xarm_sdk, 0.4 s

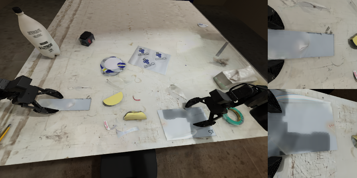R 275 -333 9, -11 50 -86, 99 5 -10, 93. L 367 382 13, 0 -50 -86, -100 1 -1, 68. Camera 161 15 520, 50 -8 -86, -6 -100 6
right.set_servo_cartesian([274.5, -333.2, 9.3, -173.6, -30.3, 89.6])
right.set_gripper_position(754)
left.set_servo_cartesian([366.9, 382.0, 12.9, -179.2, -30.2, -91.1])
left.set_gripper_position(549)

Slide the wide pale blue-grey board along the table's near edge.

right.set_servo_cartesian([264.3, -333.2, 7.1, -173.3, -30.2, 89.6])
right.set_gripper_position(747)
left.set_servo_cartesian([337.6, 381.3, 8.1, -179.4, -30.2, -89.7])
left.set_gripper_position(463)
